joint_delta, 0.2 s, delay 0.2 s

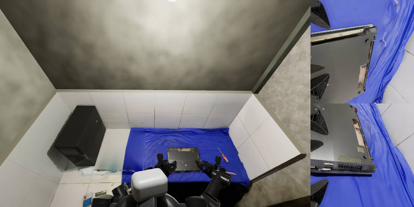R joints -17 -23 -36 -56 11 35 73, 464 -473 25, 66 49 -57, 18 -84 -52, 92. L joints -23 1 -55 -69 62 13 22, 463 -204 26, 60 -57 -56, -26 -80 54, 92. Camera -45 -29 1367, 70 0 -72, 1 -100 1

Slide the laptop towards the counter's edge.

R520518500444506542499500 L513503496474503506528500
